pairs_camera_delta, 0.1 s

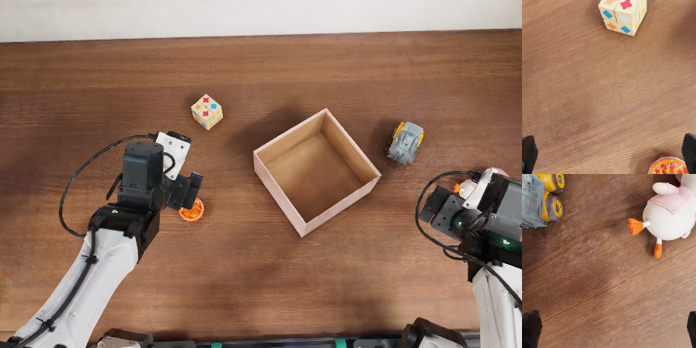R 360 69 815, 13 -19 97, 88 47 -3, 92. L -179 -10 841, 3 -37 93, 94 34 11, 91. Camera 901, -1 -37 -93

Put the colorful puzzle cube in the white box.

R: position x=+38 y=-36 z=-2 rotation rx=-8.6 ry=-0.5 rz=+17.0 grip=-7 | L: position x=+24 y=-90 z=+19 rotation rx=-11.8 ry=-4.3 rz=+11.6 grip=-9
